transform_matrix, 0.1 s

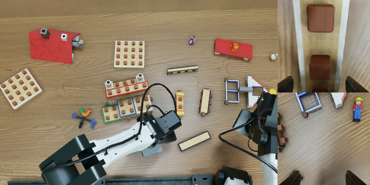R 187 -317 174, 37 -21 -91, -48 -88 0, 46. L 150 -3 32, 0 -1 -100, -96 -27 0, 50. Camera 34 36 906, 34 -1 -94, -3 -100 0
right matrix: 0.794 -0.483 0.370 0.187 -0.436 -0.876 -0.208 -0.317 0.424 0.004 -0.906 0.174; gripper: 0.046
left matrix: 0.273 -0.962 -0.003 0.150 -0.962 -0.273 -0.007 -0.003 0.006 0.005 -1.000 0.032; gripper: 0.050

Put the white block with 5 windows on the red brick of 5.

right matrix: 0.795 -0.482 0.370 0.187 -0.434 -0.876 -0.208 -0.317 0.424 0.005 -0.906 0.174; gripper: 0.045
left matrix: 0.278 -0.961 -0.007 0.147 -0.961 -0.278 0.005 0.001 -0.007 0.005 -1.000 0.025; gripper: 0.051
